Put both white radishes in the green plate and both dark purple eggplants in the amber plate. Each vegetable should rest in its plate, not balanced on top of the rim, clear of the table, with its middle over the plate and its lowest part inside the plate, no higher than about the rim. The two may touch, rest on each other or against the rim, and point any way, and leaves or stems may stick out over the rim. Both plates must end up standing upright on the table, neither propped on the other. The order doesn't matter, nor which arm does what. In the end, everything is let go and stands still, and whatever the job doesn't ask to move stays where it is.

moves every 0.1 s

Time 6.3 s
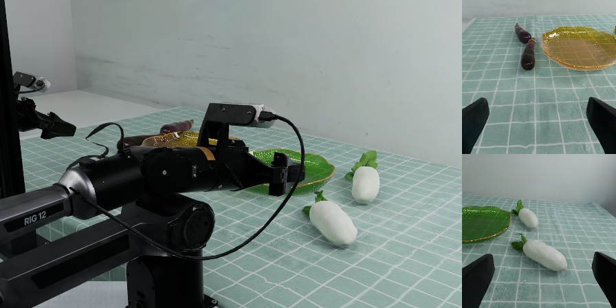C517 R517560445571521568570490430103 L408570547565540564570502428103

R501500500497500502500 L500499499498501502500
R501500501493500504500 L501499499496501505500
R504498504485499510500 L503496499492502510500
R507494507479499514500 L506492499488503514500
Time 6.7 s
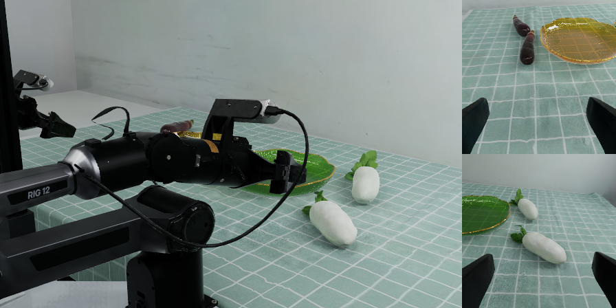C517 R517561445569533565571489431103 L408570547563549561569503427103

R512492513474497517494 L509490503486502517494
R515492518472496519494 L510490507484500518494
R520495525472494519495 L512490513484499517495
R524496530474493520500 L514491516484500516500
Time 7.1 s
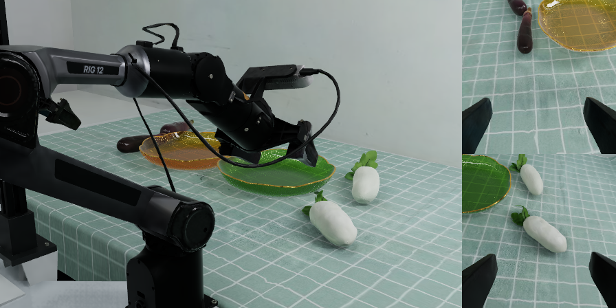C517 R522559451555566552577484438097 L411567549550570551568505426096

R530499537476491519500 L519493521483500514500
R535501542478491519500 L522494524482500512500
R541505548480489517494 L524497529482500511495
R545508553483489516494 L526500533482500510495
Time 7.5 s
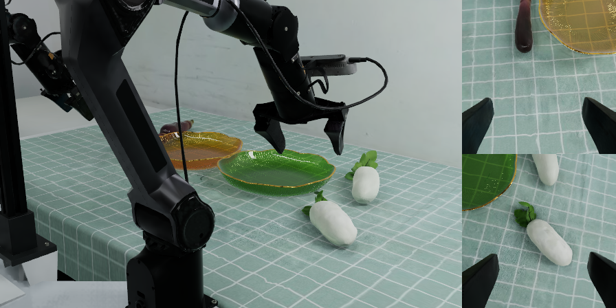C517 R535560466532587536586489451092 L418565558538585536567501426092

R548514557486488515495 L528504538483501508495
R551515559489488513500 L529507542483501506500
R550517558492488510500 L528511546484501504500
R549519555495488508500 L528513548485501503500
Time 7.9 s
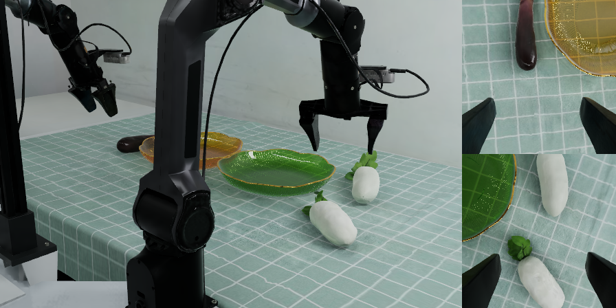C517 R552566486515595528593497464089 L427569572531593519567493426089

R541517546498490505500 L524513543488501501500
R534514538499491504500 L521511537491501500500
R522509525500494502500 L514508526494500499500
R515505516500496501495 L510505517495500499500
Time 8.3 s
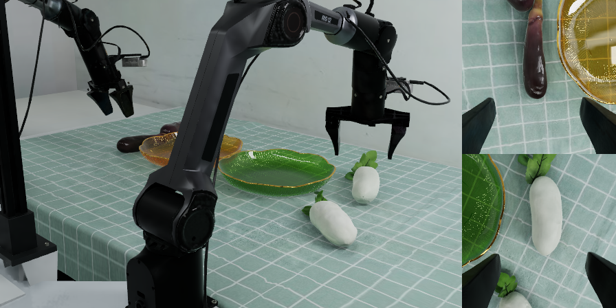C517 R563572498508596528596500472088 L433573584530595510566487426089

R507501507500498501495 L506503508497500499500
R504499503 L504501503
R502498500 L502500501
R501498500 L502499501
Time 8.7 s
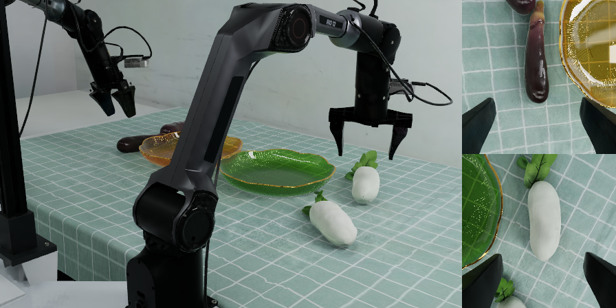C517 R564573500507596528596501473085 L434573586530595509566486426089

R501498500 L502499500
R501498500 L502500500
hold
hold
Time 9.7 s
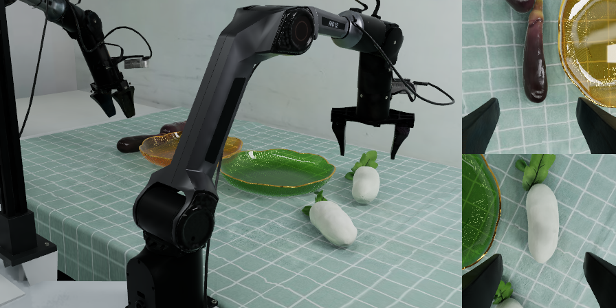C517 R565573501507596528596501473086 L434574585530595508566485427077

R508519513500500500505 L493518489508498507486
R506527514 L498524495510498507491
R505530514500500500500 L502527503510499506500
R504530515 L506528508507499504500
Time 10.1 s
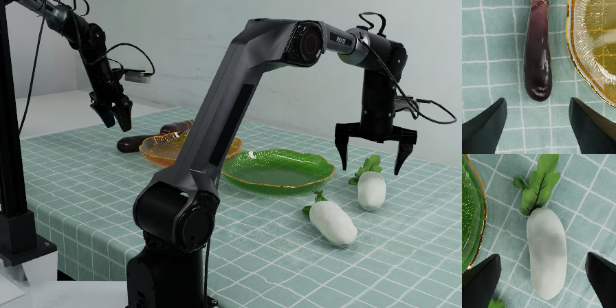C517 R568582503505596526596502473089 L433582583522596516568496427065

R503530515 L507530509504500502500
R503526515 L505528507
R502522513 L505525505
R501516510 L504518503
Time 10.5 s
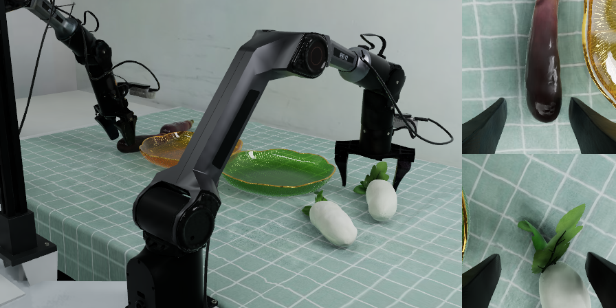C517 R569591506505596526596502472089 L434590585520596517569498428065

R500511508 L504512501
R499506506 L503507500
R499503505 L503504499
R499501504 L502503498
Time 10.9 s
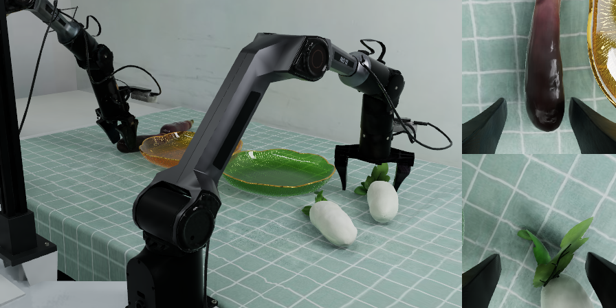C517 R569593507506596527596502472089 L435592586520596517569499427065

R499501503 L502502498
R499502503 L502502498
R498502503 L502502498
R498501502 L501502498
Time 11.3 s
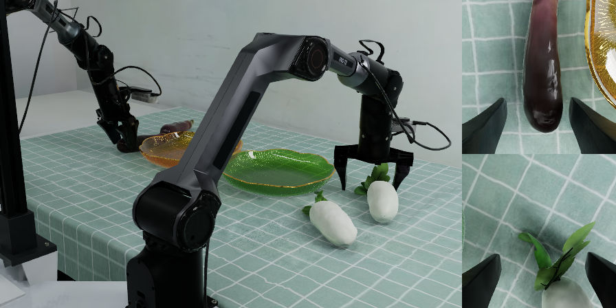C517 R569593508506596527596501473089 L435593586521596518568499427065

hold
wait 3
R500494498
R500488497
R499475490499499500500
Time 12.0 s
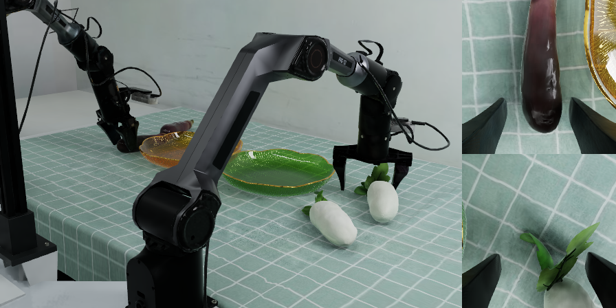C517 R568592508506596528596501473089 L435593585521596518568499427065

R498461484498498500500
R500460469496496499506
R504464457495494498506
R506475448495493498509
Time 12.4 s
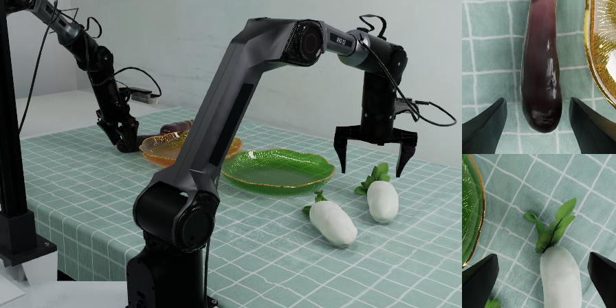C517 R568581500506596526597501477096 L435593585521596518568499427065

R506485442493492499506
R504501454493493500505
R502511467494495501500
R501522484495496502500
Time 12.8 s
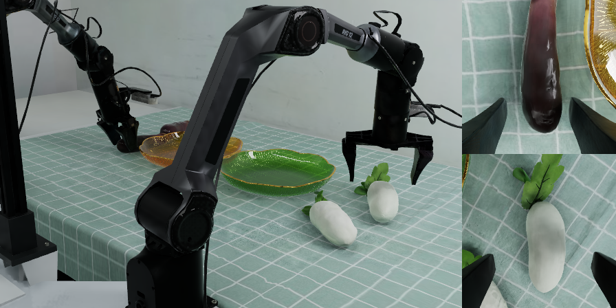C517 R569581487503598521598501483102 L435593585521596518568499427065

R501528496497498502500
R503529501
R503529502498499501500
R502521502
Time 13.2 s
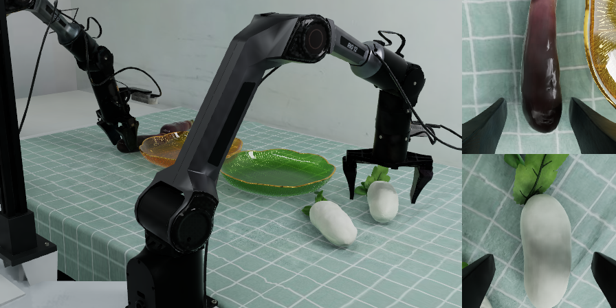C517 R569590486501598519598502483102 L435593585521596518568499427065

R501513502498499501500
R501506500
R500503500
hold
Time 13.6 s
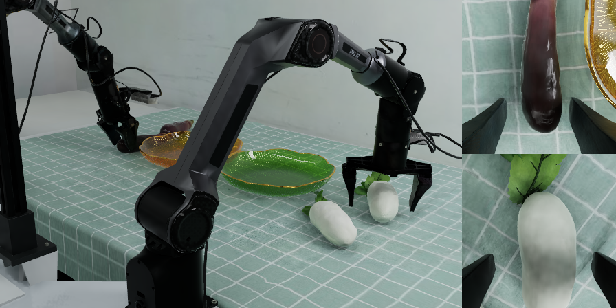C517 R569593486500598518598503483102 L435593585521596518568499427065

hold
hold
hold
hold
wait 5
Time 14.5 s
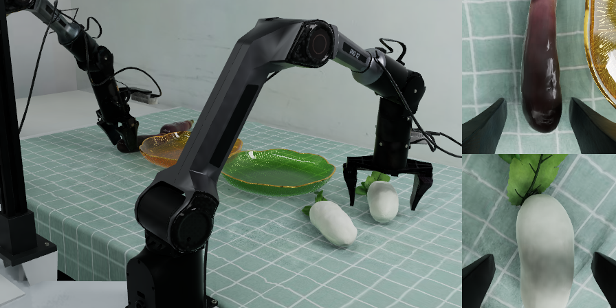C517 R570593487501598518599502483102 L435593585521596518568499427065

R500500500500499500460 L500500500500500500460
R500500500500499500460 L500500500500500500460
R500500500500500500460 L500500500500500500460
R500500500500500500460 L500500500500500500463
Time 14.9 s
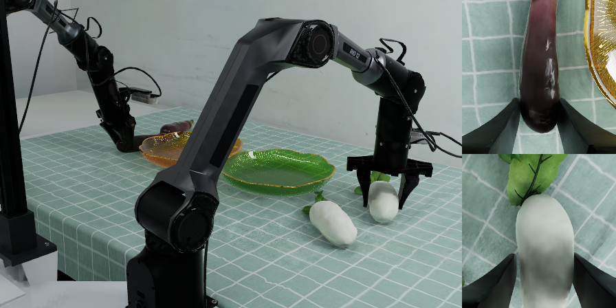C517 R570593487501598518599502483050 L435593585521596518568499427037

R500500500500500500460 L500500501500500500464
R500500500500500500460 L500500500500500500464
R500500500500500500460
R500500500500500500460
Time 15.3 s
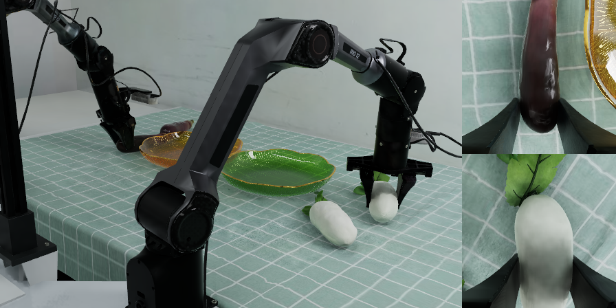C517 R570593487501598518599502483045 L435593585521596518568499427037

R500491500 L500494500
R500482500 L500488500
R492465508502499498490 L502473499
R484451516504499497490 L505459498
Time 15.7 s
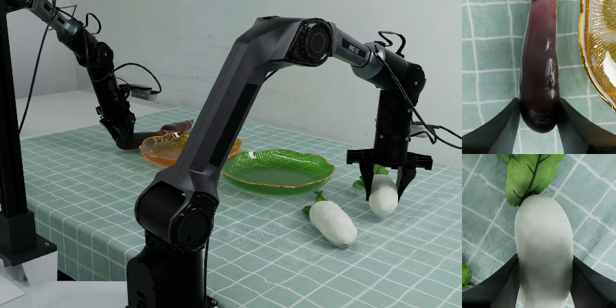C517 R569588488501598518599502485045 L435589585521596517568498427037

R470454534505499496490 L516456491
R459464546505499497490 L526460484501498500490
R451480553504499499490 L535474477
R449489555503499500490 L539484474
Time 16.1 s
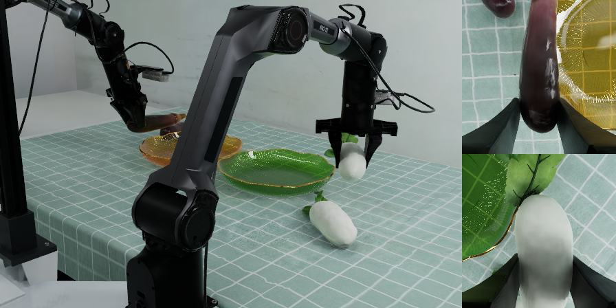C517 R555578503503597522599500488045 L445578580521596519568499427037

R451493554503499500490 L540492474
R453497553 L540497475500497501490
R459503544501500500490 L534503478500497502490
R465505537 L529505482500497502490
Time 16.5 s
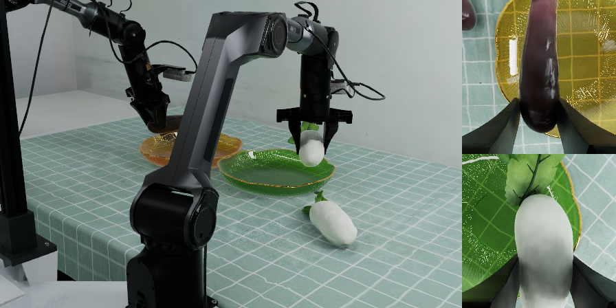C517 R541577519503597524600499491045 L457577572521596520569500428037

R477505525 L519505489
R487504516 L512504494
R495502507 L506502498
R499500502 L502500501
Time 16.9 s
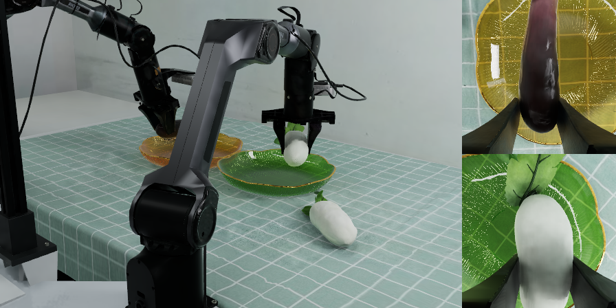C517 R534579526503597524600499491045 L462579568520596520570500429037

hold
hold
hold
hold
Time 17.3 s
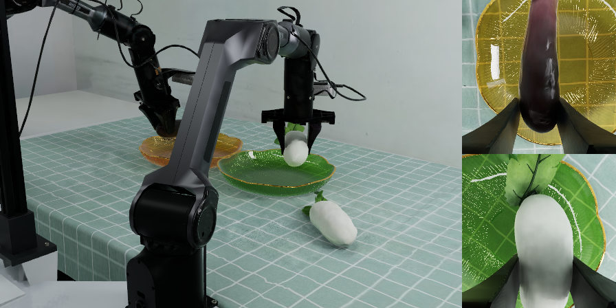C517 R534579526503597524600499491045 L462579568520596520570501429037

hold
hold
hold
hold
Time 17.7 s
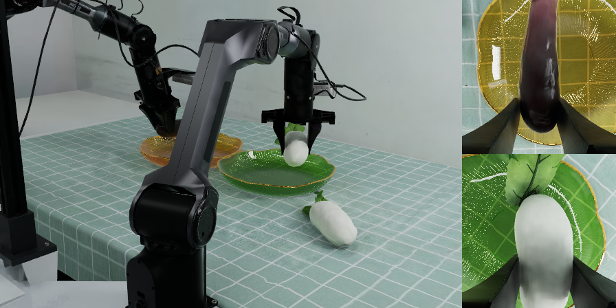C517 R534579526503597524599499490045 L462578569519596520570501429037

hold
R501503501 L501504499500499499490
R501507502 L503508498
R501517504499500500490 L505519496499497499490
R501528506497500501490 L506528494499496500490
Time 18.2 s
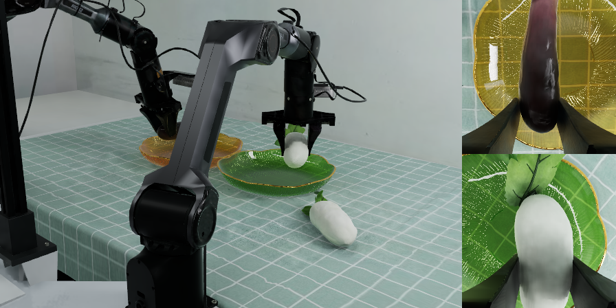C517 R534580526503597523599499490045 L463580569519596520572501430037

R501532506497500501490 L505530494500496500490
R502529505498500501490 L503528496
R502520505 L502520498
R501513504 L502514499
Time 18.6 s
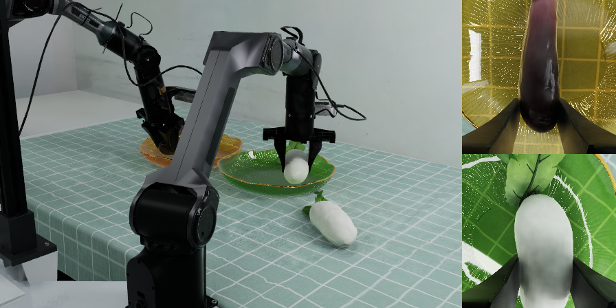C517 R535589527502598519599500489045 L463589567517596521574501433037

R501509503500499500524 L501508499500500498524
R500507502500499500524 L501505498500500499524
R499506502500500500519 L501504498500500499519
R499504502 L500503498
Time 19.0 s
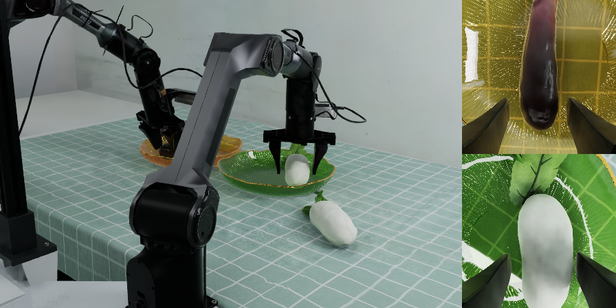C517 R535590527502598519599500489067 L464590567518596521575501434059

R500495500 L499495497
R499487499502499499500 L498488496
R501471485502498499500 L495471500500499499500
R501456470502496499500 L492455505500498499500
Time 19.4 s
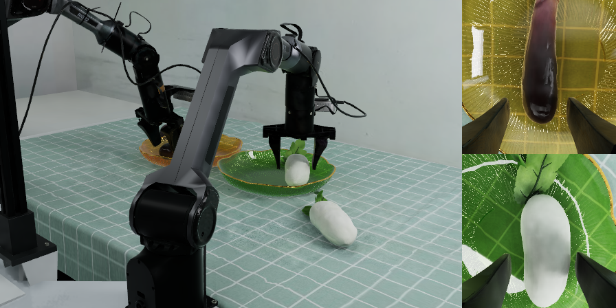C517 R535585525503598521600499491067 L463587567517596521575501434059

R503461449500493500508 L492454524500495499505
R507472433498492501508 L491461542500492498505
R508489424497491502511 L490476555499489498508
R508497423497490502508 L491488559499489499506
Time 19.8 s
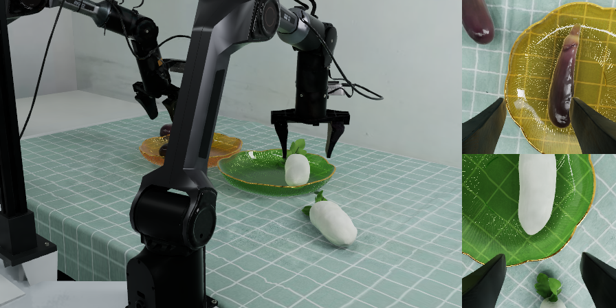C517 R537575504500598519600500499080 L461574582518595525581500441067

R508500425499490501511 L492498560498489499509
R509500427501490500507 L493501560498490499506
R509500429501490500510 L493500559499490498508
R509500430501490500507 L494500558499490498506
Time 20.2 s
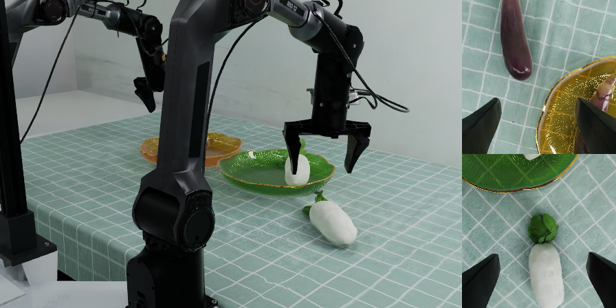C517 R540574478497598518600502509093 L459575603515595527588499452078

R507500440501491500507 L495500550499491498506
R505500449501493500505 L495500542498493498500
R501501464501495501500 L496500528498495499500
R499502475501496501500 L498499518498497499500
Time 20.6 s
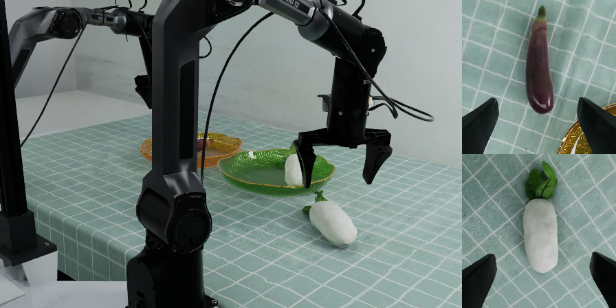C517 R544574463497598518599500516099 L458575617514595528591498460083

R497502487501497502500 L499499508
R496501494 L500498502
R494501498
R494501499 L500498499
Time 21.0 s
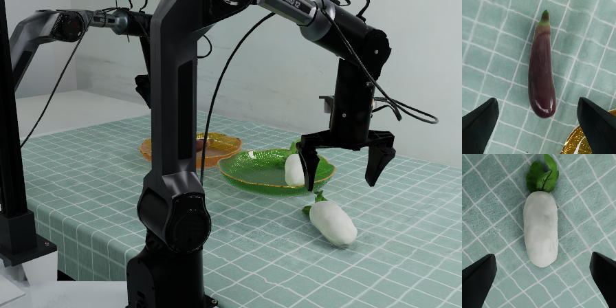C517 R544574461496598519598500518099 L458575618514595527592498460083

R495501499
R495501499
R495502499
R497501499
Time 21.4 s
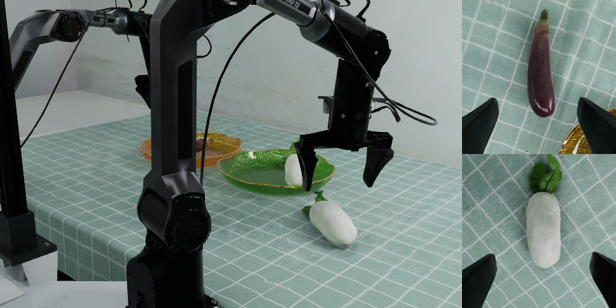C517 R543574461495598519598501518099 L458575618514595526592497460083

R498501499
hold
hold
hold
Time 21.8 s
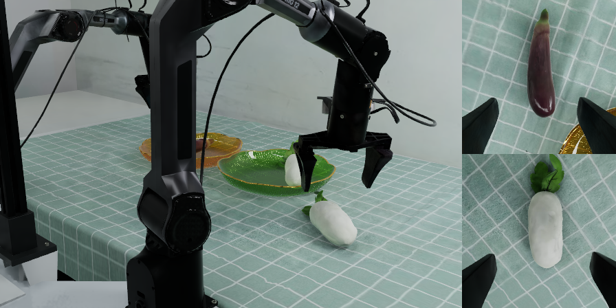C517 R543574460494598519598502518099 L458575618514595526592497460083

hold
R501504502 L502503502
R502508504 L503506504501499500500
R503518509 L506517508499498501505
R503528513 L509526512498497502505
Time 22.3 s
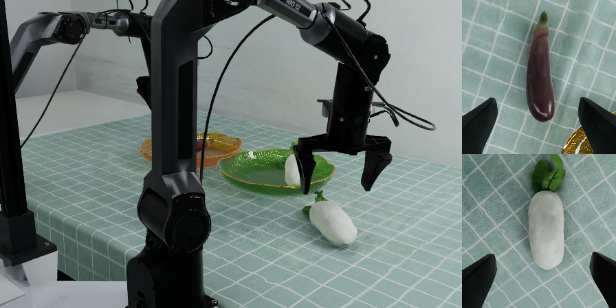C517 R542575460494598519598503518099 L459576619515595526592497460085

R503536514 L509534513498498502500
R502539514 L506537510
R502535511 L505533508
R502531510 L505527509
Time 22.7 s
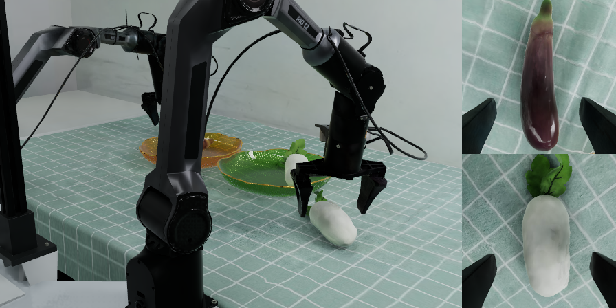C517 R542588464493598519598503518099 L461589622512597523592498462087

R502523508 L505518509
R502517507 L504511508
R502510505 L503505506
R502506504 L502502505
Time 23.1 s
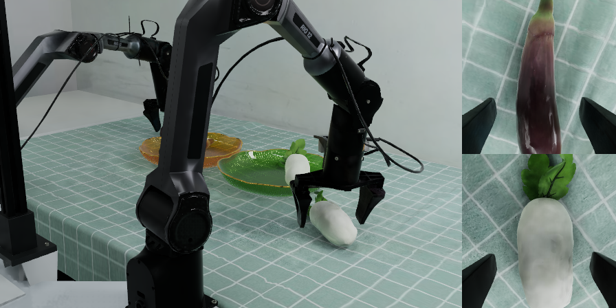C517 R542592465494598519598503518099 L462593623512597523592498462087

R502505503 L501501504
R502505503 L501501504
R502505503 L501501503
R501504503 L500502502
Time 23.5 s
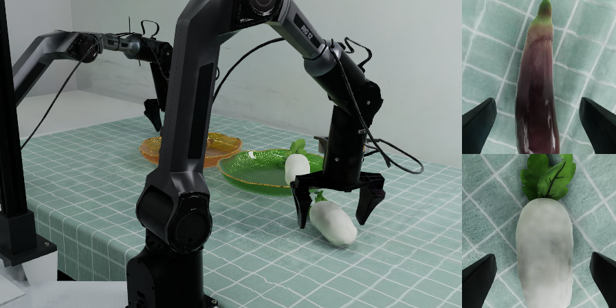C517 R542592465494598519598503518099 L462593623513596524592497462087

R501503502
R501502501
hold
hold
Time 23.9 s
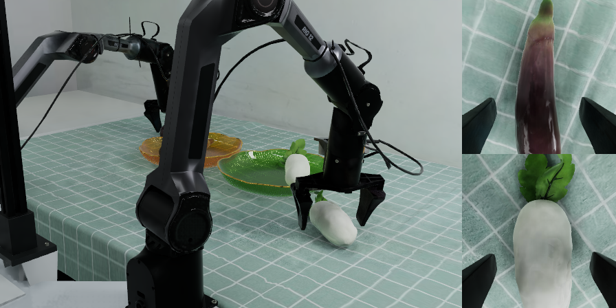C517 R543593465494598519598502518099 L462593624513596524593497462087

hold
hold
R500500500500499500460 L500500500500500501460
R500500500500500500460 L500500500500500500460
R500500500500500500460 L499500499499500500460
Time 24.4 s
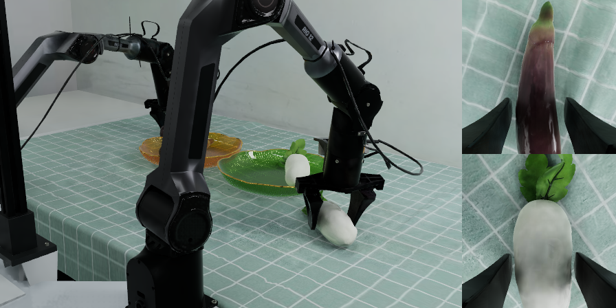C517 R543593465494598519598502518059 L462593624513596525593498462048

R500500500500500500460 L499501498499500501460
R500500500500500500460 L499500498499500501460
R500500500500500500460 L500500498499500500461
R500500500500500500460 L500500498499500500462
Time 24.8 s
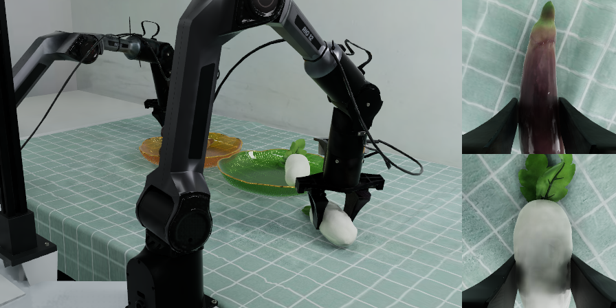C517 R543593466494598519598502518047 L462593624512596525593498462039

R500500500500500500460 L500500498499500500462
R500491500 L500492498500500500490
R500482500 L500483499
R495463511500502500490 L504467489502503499490
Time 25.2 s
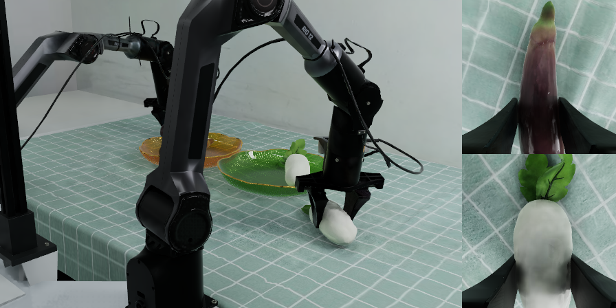C517 R542591466494598519598503518047 L462592624512596524593498462039

R491445523500504499490 L509451478503506497490
R482449543501507499490 L516455458502509498490
R474462556501509499490 L523466440500513500490
R469479565501510499490 L527484428498514502490
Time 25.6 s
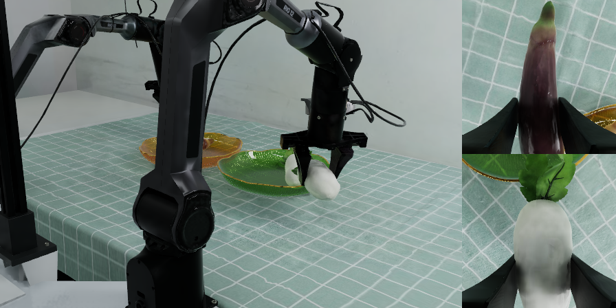C517 R536578482497598521599501512047 L466578611515596524589498455039

R468489569500511500490 L527494425498515502490
R469496570500511500490 L527497426499514501490
R470497570500511500490 L527496429501513499490
R471497568501511499490 L527496431501512498490
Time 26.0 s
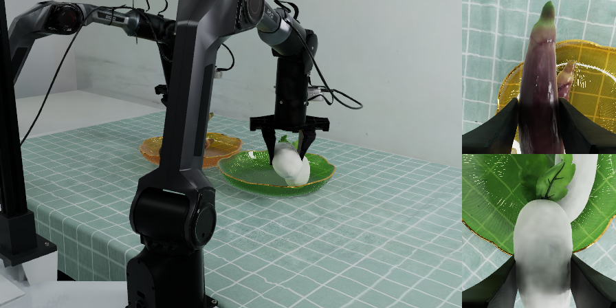C517 R527577503498598521600501503047 L473578589515597519582499442039

R472497567501511499490 L526497433502512498490
R477499558500510499490 L522499442502511498490
R481500549500508499490 L519500451502509497490
R488500532500506499490 L513501467502507497490
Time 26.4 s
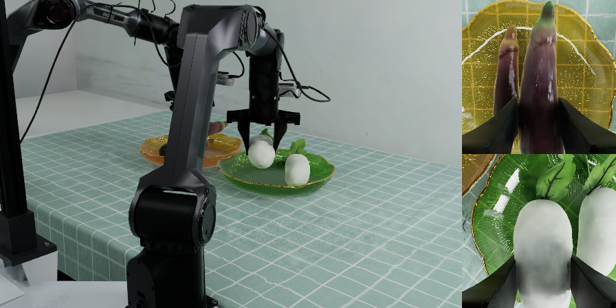C517 R516580526501598521600501493047 L481579566518597517572499431039

R494500520500505499490 L510501478501505498490
R500497509500503499490 L506500490501502498490
R503495503 L503498496
R504494501 L502498499
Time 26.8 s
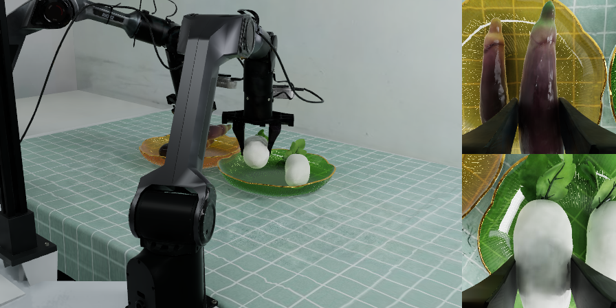C517 R514581530501598521600501491047 L482580563518597516571498430039

R504493500 L502497499
R504494500 L502497499
R504494500 L502497499
R503494500 L502497499
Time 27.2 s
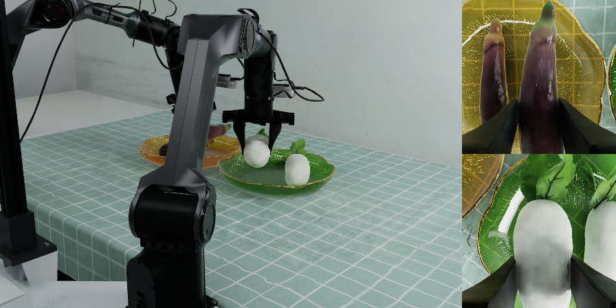C517 R514580530501598521600500491047 L482580563519597517571498430039

R502496500 L502498499
R501497500
R501498500
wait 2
R500503500 L498504499
